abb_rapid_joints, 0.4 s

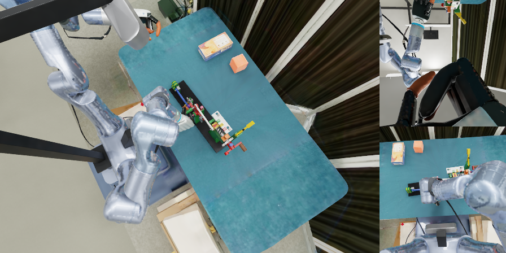R joints 133 -76 4 -88 120 56 15, 335 32 173, 82 45 -35, 9 -70 -71, 15, tips -34 96 110, -57 111 137, -43 77 79, -57 76 66, -73 78 56. L joints -33 -18 14 -108 -80 -76 -269, 332 305 402, 11 -99 -3, 99 11 1, 24, tips 13 95 118, 35 122 141, 30 83 80, 44 81 69, 59 84 56. Camera 197 -224 1051, 12 20 -97, 87 -50 0
T_ROB_R: MoveAbsJ [133.4,-76.2,4.0,-88.3,120.3,56.1,15.1], vmax, fine, tool0;
T_ROB_R: g_MoveTo 15.1;
T_ROB_R: Set_thumb [-34.0,96.1,109.8];
T_ROB_R: Set_index [-57.4,110.6,137.4];
T_ROB_R: Set_middle [-42.6,77.1,78.7];
T_ROB_R: Set_ring [-56.9,76.2,66.1];
T_ROB_R: Set_little [-72.6,78.1,56.4];
T_ROB_L: MoveAbsJ [-33.4,-17.9,14.0,-107.9,-80.1,-75.6,-268.7], vmax, fine, tool0;
T_ROB_L: g_MoveTo 24.4;
T_ROB_L: Set_thumb [13.0,94.6,118.3];
T_ROB_L: Set_index [34.8,122.1,141.0];
T_ROB_L: Set_middle [30.0,83.4,79.8];
T_ROB_L: Set_ring [44.4,81.4,69.3];
T_ROB_L: Set_little [58.5,84.3,56.3];

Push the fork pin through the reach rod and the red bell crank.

T_ROB_R: MoveAbsJ [132.8,-76.5,4.0,-86.7,120.5,56.6,13.8], vmax, fine, tool0;
T_ROB_R: g_MoveTo 0.0;
T_ROB_R: Set_thumb [-34.1,96.0,110.2];
T_ROB_R: Set_index [-57.4,110.5,137.4];
T_ROB_L: g_MoveTo 27.7;
T_ROB_L: Set_thumb [12.9,94.8,118.0];
T_ROB_L: Set_index [34.8,121.5,140.8];
